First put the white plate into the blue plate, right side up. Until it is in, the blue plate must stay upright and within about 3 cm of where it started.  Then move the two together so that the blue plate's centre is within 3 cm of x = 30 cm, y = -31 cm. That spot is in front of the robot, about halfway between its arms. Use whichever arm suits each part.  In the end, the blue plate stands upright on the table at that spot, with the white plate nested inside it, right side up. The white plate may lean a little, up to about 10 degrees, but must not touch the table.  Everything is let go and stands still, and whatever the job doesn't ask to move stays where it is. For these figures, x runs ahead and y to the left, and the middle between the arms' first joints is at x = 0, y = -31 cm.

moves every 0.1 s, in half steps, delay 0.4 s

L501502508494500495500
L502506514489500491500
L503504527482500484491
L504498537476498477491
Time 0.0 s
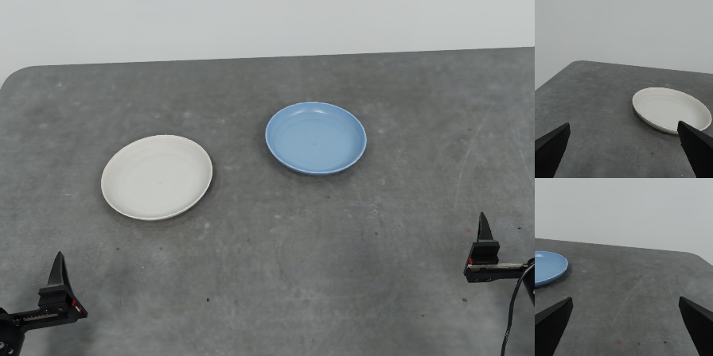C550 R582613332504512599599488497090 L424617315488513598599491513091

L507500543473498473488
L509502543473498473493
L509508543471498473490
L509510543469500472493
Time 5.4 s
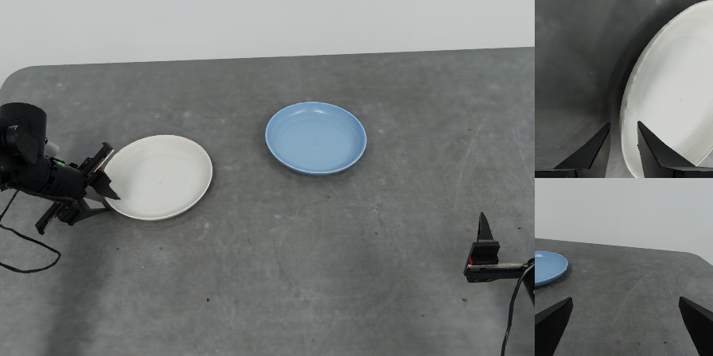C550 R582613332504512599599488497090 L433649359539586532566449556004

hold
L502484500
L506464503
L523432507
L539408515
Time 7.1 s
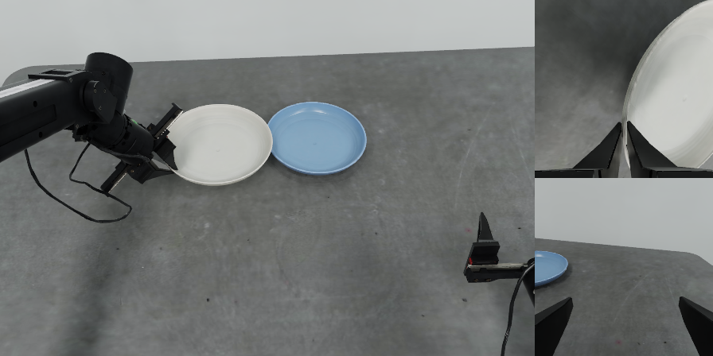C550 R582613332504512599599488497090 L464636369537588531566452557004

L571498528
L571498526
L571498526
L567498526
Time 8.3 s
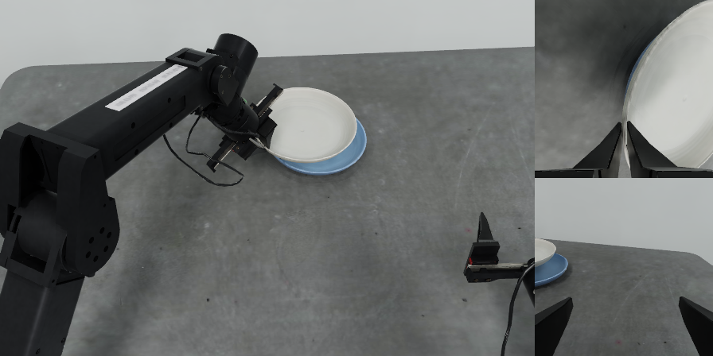C550 R582613332504512599599488497090 L499637382538587531566451557004

L515496506
L515496508
L513498508
L507500505
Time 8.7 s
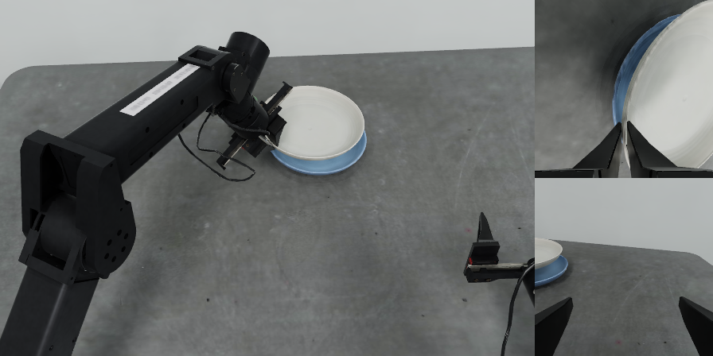C550 R582613332504512599599488497090 L503637384538587531566451557004

hold
L500498502
L502496504
L502496504
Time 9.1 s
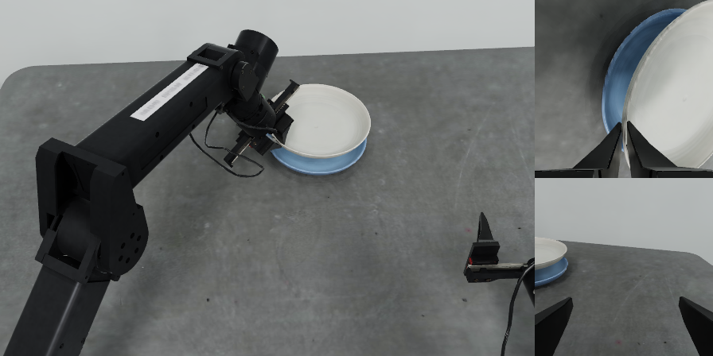C550 R582613332504512599599488497090 L506637385538587531566451557004

L502496502
hold
hold
L500514500
L500528500
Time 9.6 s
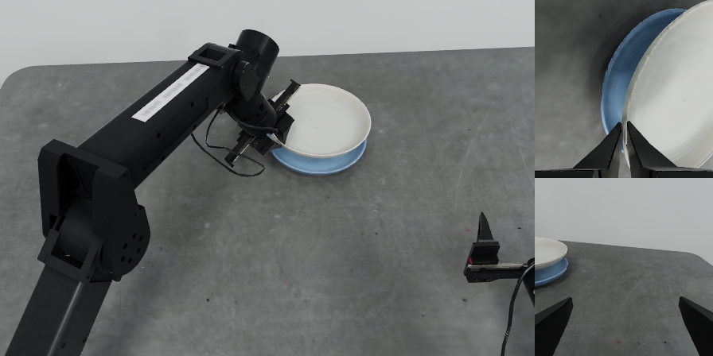C550 R582613332504512599599488497090 L506637385538587532566451557004

L500534500
L502528502
L502512504
L502500504
hold
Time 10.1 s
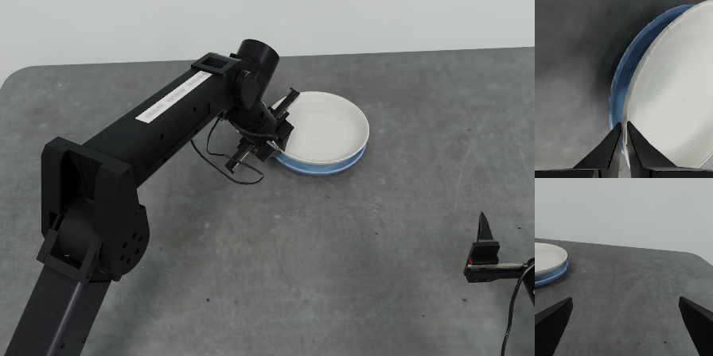C550 R582613332504512599599488497090 L505643384537588530566452558004

L498496498500500500514
L498496498500500500510
L498494498500500500507
L496496496
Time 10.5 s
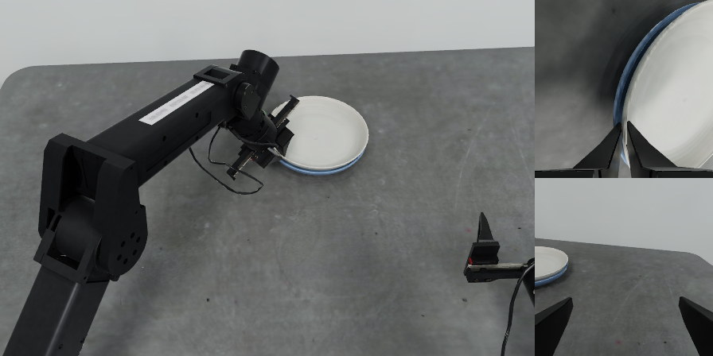C550 R582613332504512599599488497090 L506645385538587532566450557004

L493486493
L489478491
L487480488502500496511
L485488490507500491511
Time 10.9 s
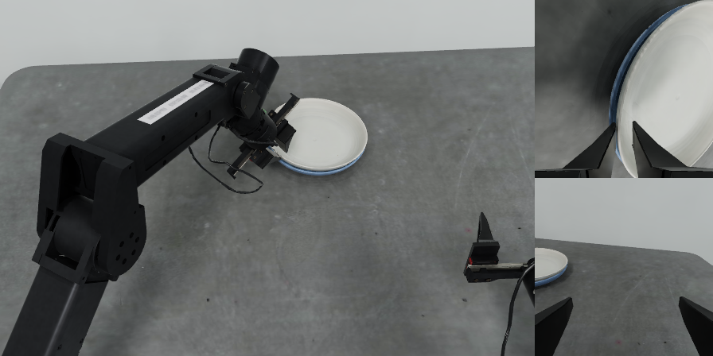C550 R582613332504512599599488497090 L506644385538586533565450557013

L490492497507500491507
L494490501509500491506
L494490497509500489505
L496492500507500493500
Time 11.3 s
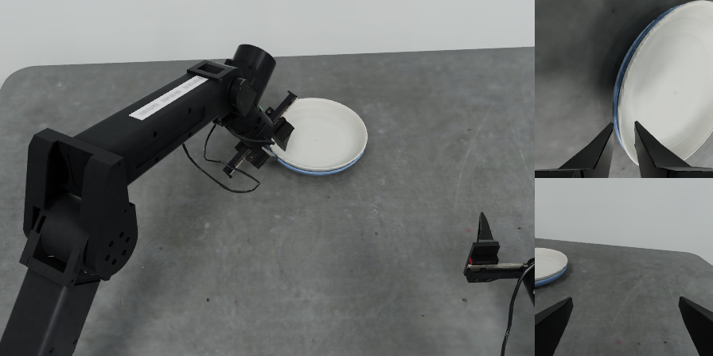C550 R582613332504512599599488497090 L504642382539586533565449557022

L497492506505500494500
L500496504
hold
hold
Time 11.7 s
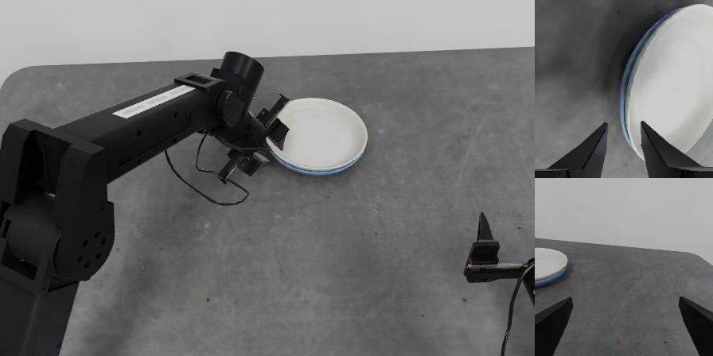C550 R582613332504512599599488497090 L503641382543582538562443554027

hold
hold
hold
hold
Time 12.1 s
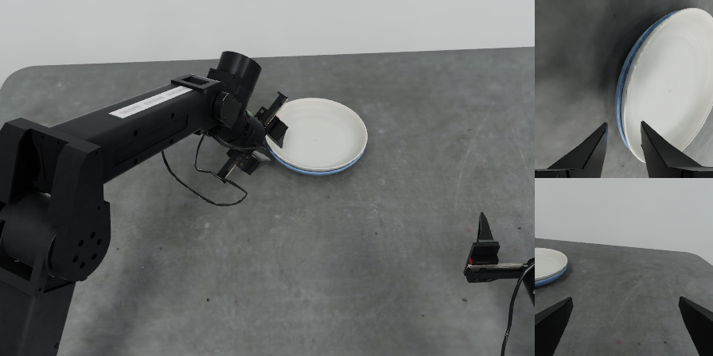C550 R582613332504512599599488497090 L503640382544581538561442554027

hold
L504510502
L507522505
L515536510
L519548510
L521542512
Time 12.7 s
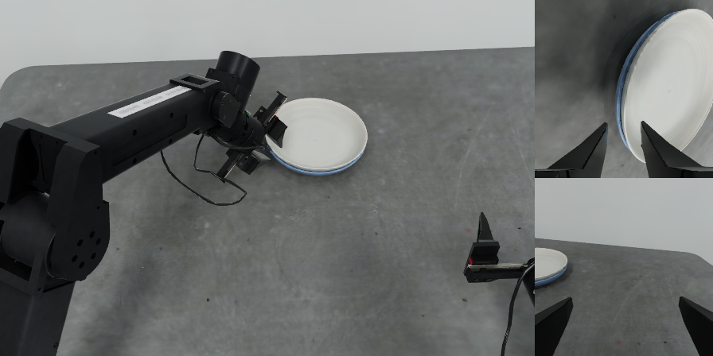C550 R582613332504512599599488497090 L503640383544581538561441553027

L522532515
L515518510500500500493
L510512503500500500493
L506506501500500502475
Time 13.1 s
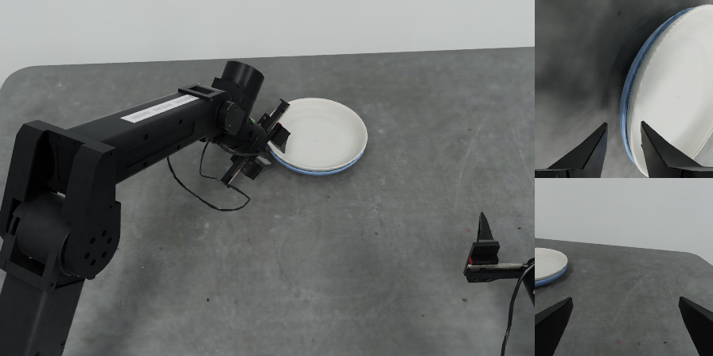C550 R582613332504512599599488497090 L505647384544581538561442554027

L504506500500498502479
L504508500500498502489
L504508500498500502489
L502496500498500502489
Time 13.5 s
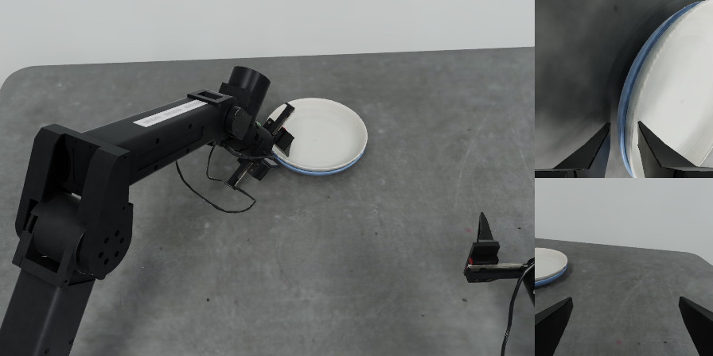C550 R582613332504512599599488497090 L507648386545581538561441553012

L498484496
L497466492
L495448487
L496442485
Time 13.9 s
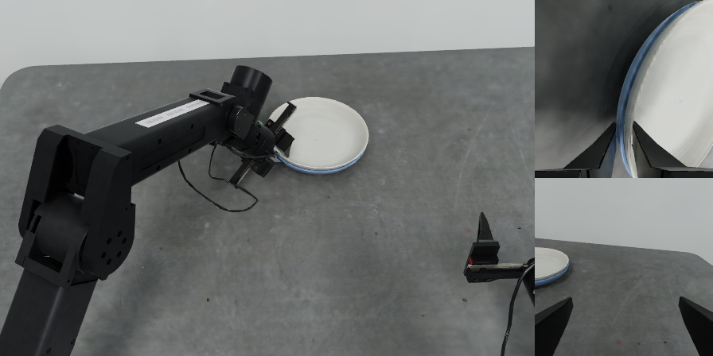C550 R582613332504512599599488497090 L507648386545581538561441553012

L497442488
L500458496506500497490
L504472500505500494490
L506482505505500494490
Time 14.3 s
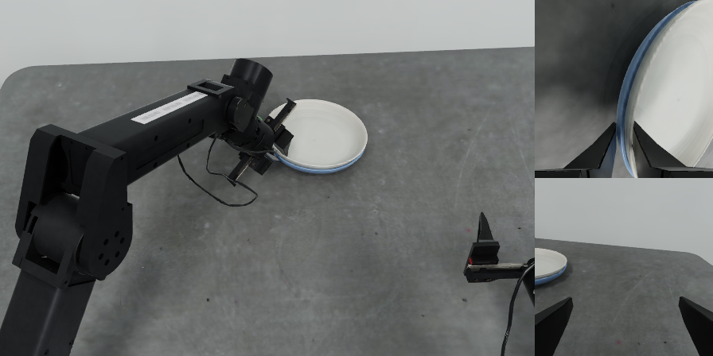C550 R582613332504512599599488497090 L506645384543583536562444555012

L507482507505500494490
L507480507507502495490
L507480509507502495490
L507482507504502496490
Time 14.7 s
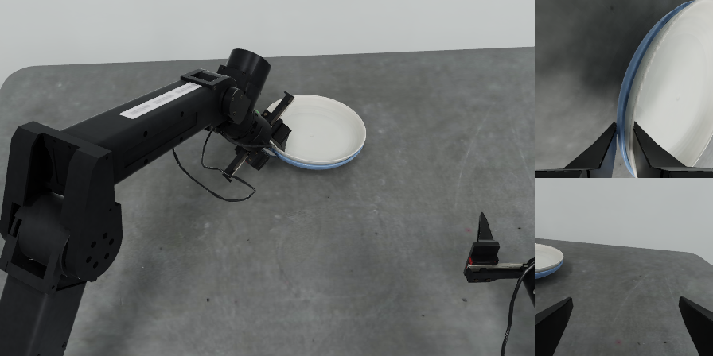C550 R582613332504512599599488497090 L505641382542583536562445556012

L506488503
L504492502
hold
hold
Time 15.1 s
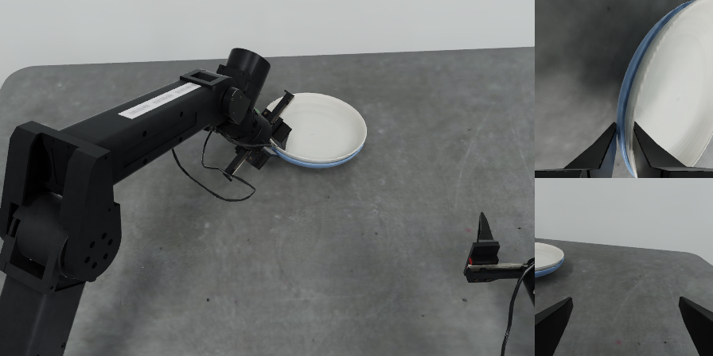C550 R582613332504512599599488497090 L505639383543582537561443555012

hold
hold
hold
hold
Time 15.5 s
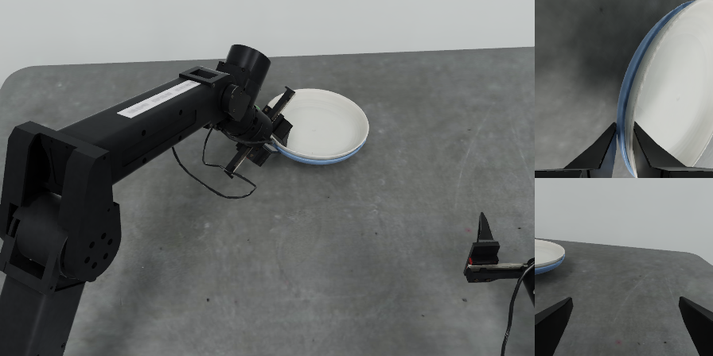C550 R582613332504512599599488497090 L506638383544582538561442554012

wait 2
L492504481
L486504462
L479500441
L477492437
L477490441506498497490
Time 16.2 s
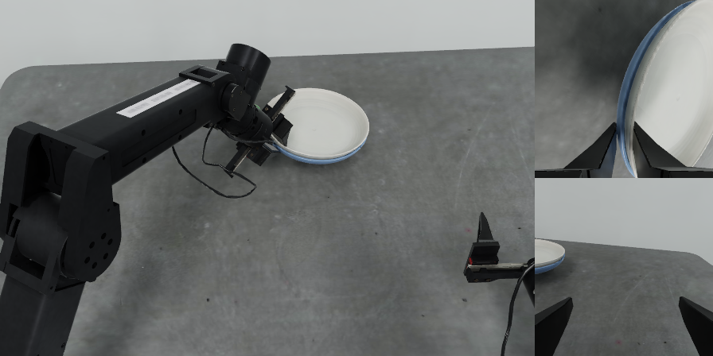C550 R582613332504512599599488497090 L505639382543582537562443554012

L477494441
L475496437
L474496433
L482494462
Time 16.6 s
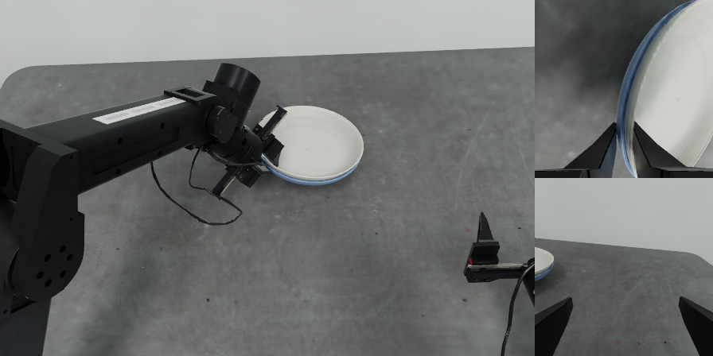C550 R582613332504512599599488497090 L502639371543583536562444554012

L482496462
L476498449
L470500430
L480498460
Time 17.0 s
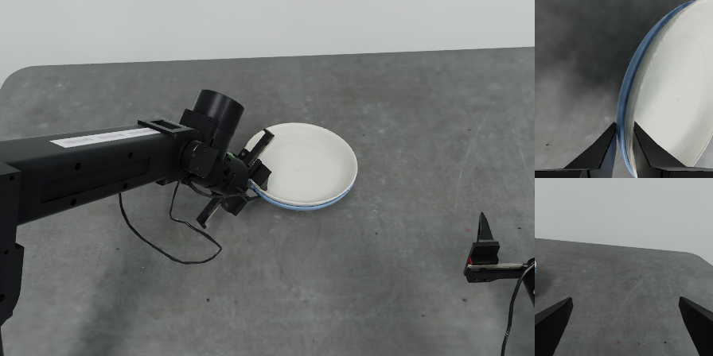C550 R582613332504512599599488497090 L497639357544582537562442553012

L482496462
L476498447
L470500430
L481500458
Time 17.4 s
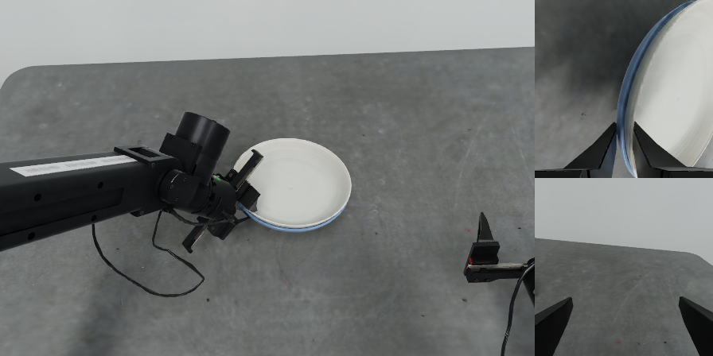C550 R582613332504512599599488497090 L493639347544582537562442553012

L480500460
L476500447
L472502432
L481500458
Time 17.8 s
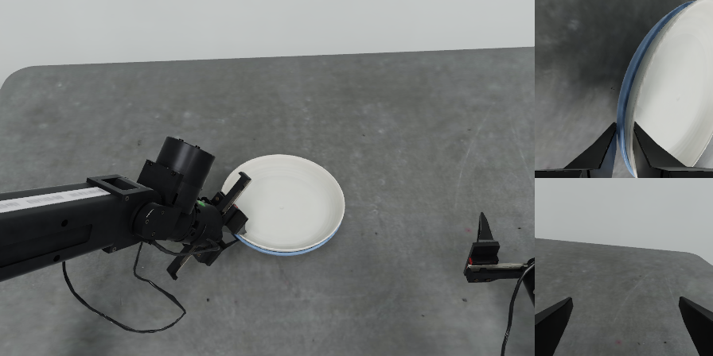C550 R582613332504512599599488497090 L490639337545581537562442553012

L485514472
L486526478
L487532476
L490522485
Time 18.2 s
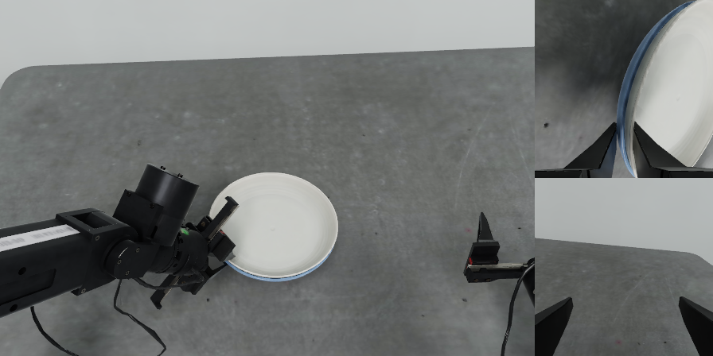C550 R582613332504512599599488497090 L486639326545581537562441553012

L493518495
L496516502
L496516504
L496518502
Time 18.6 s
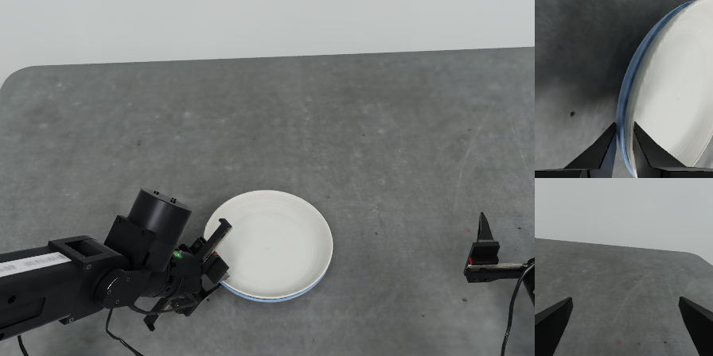C550 R582613332504512599599488497090 L484644322545581537562442553012

L496518502
L496518502
L492518497
L491516495
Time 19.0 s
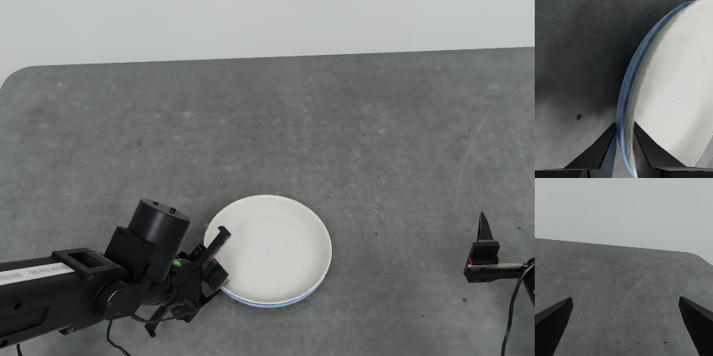C550 R582613332504512599599488497090 L484647321546581538561441552012

L491512493496498504490
L489512493496498504490
L489512493495496506490
L489512493495496506490
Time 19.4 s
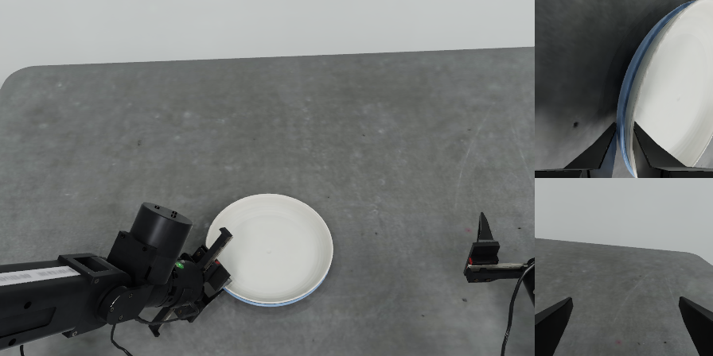C550 R582613332504512599599488497090 L485648322547579539560439551012

L489512493495498506490
L489510493495498506490
L491510495498498504490
L491510495
L493508495
L493506495
L492506497
L494506497
L496504498
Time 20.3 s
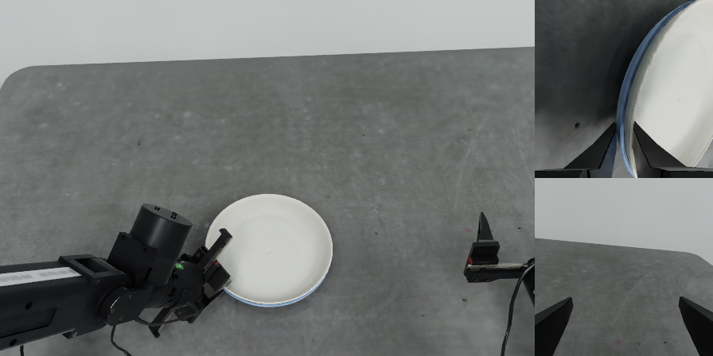C550 R582613332504512599599488497090 L485648322546579539560439551012

hold
hold
hold
L498502498498498502514
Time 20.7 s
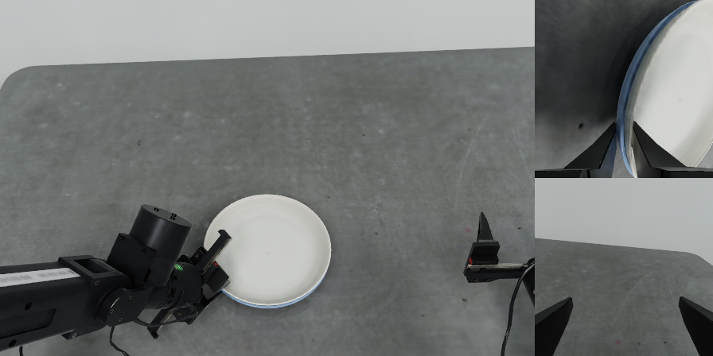C550 R582613332504512599599488497090 L484649322546580539561440552012

hold
L500500500498500500517
L506492505502502498507
L502476500
L498460496
L493438493505502494500
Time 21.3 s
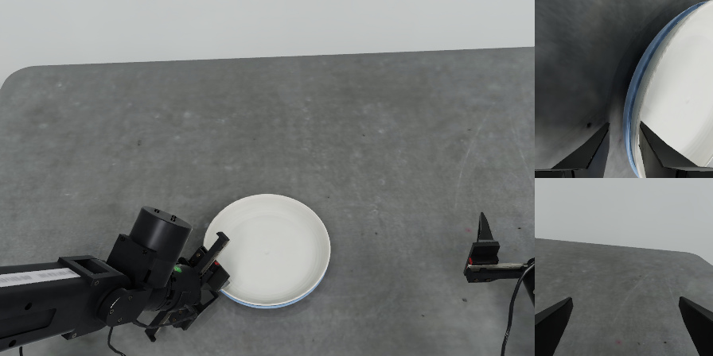C550 R582613332504512599599488497090 L483650321544582538561442554027

L493422493507504493500
L491410491507504493500
L491406487505506493500
L495416487505506493500
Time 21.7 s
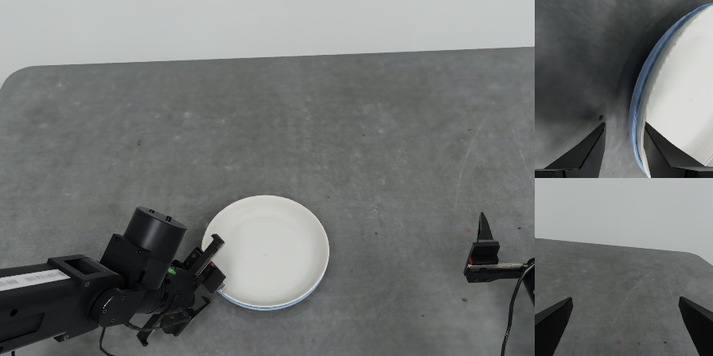C550 R582613332504512599599488497090 L480646318541583537561445556030

L499430490505506493500
L506454497505506493500
L513470506507506493500
L517476510507506493500
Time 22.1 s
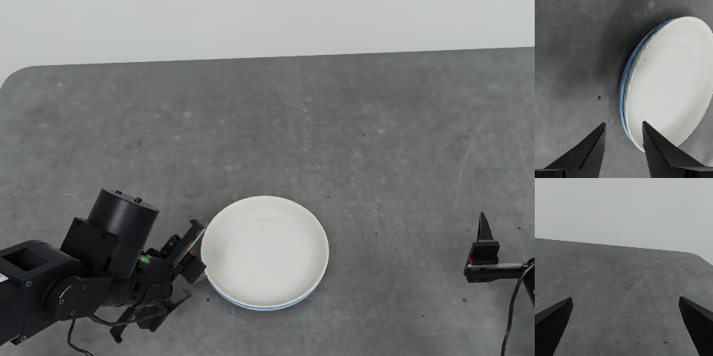C550 R582613332504512599599488497090 L475633315541583538561444556030

L519476512509506491500
L519476512509506491500
L519476512509506491500
L515480510507504493500
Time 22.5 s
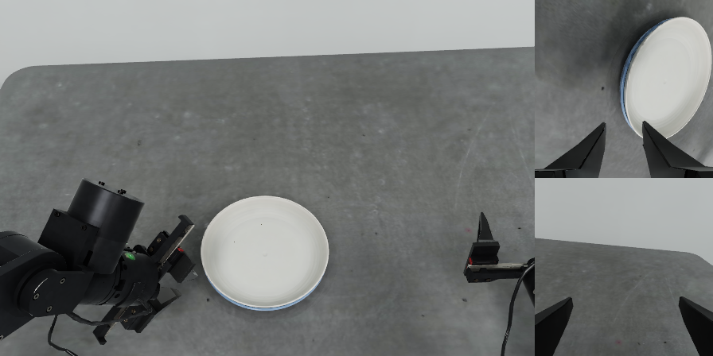C550 R582613332504512599599488497090 L474630313540584536562446557030

L509486505505502494500
L506492503
L504496502
hold
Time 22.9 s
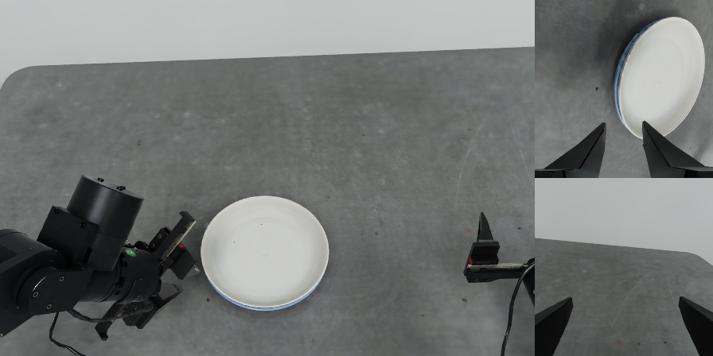C550 R582613332504512599599488497090 L475628315543582538561443555030

hold
hold
hold
hold
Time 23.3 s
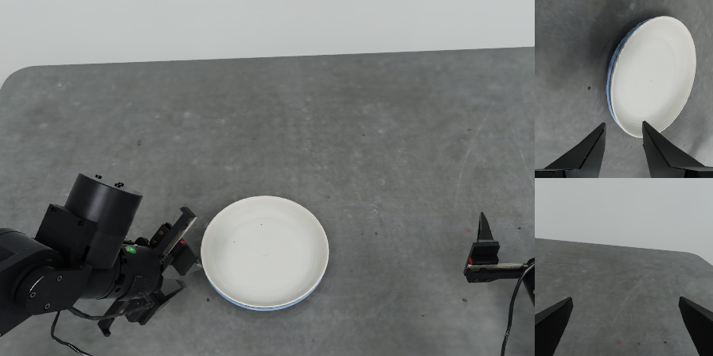C550 R582613332504512599599488497090 L476627315544581539561441554030

hold
hold
hold
hold
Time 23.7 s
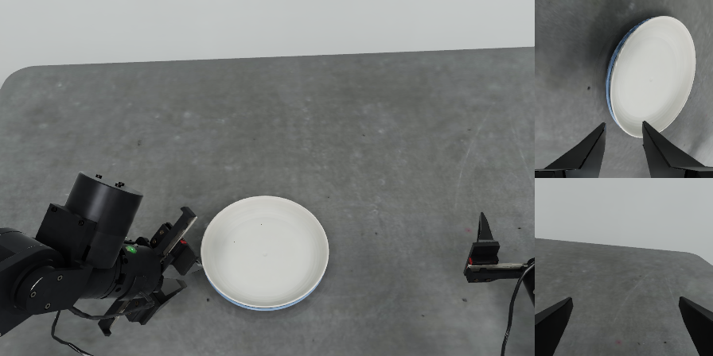C550 R582613332504512599599488497090 L476627315544581539561441554030

hold
hold
hold
hold
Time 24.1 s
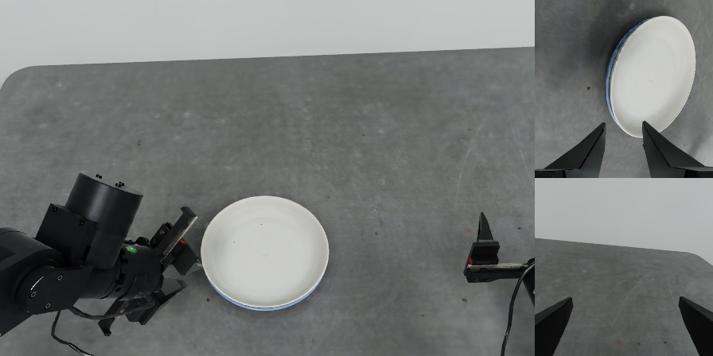C550 R582613332504512599599488497090 L476627315544581539561441554030

hold
hold
hold
hold
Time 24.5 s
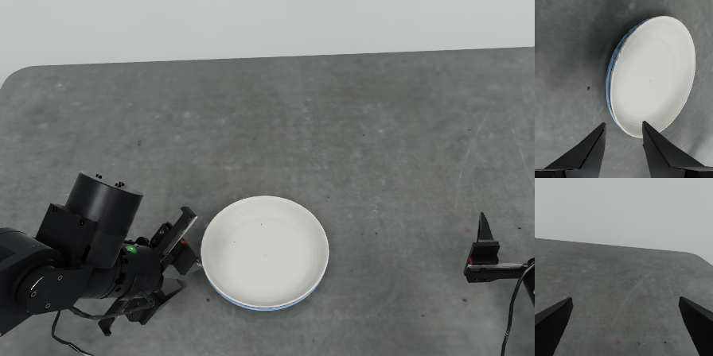C550 R582613332504512599599488497090 L476627315544581539561441554030

done
